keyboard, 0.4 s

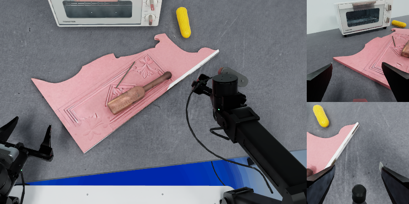R 263 760 373, 12 68 73, 92 21 -35, 79. L -265 740 224, 22 22 95, 97 8 -24, 88. Camera 850, 8 92 38, 100 -9 0

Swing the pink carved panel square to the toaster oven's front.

R> a3 f20 w104 k20 e17 j4 x5
